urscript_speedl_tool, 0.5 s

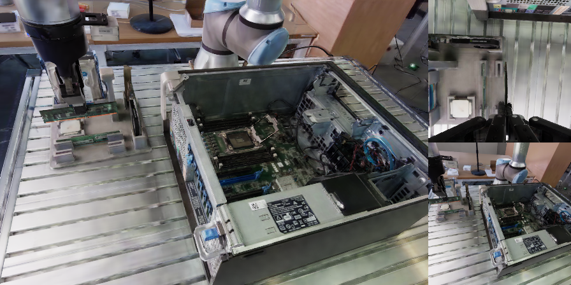R -211 351 400, 0 100 0, 36 0 -93, 2. Camera 504, 9 72 69, 99 -12 0

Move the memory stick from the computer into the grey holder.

speedl(in_tool([-0.001, 0.000, 0.126, 0.00, 0.00, 0.00]), a=5)
rq_move(255)
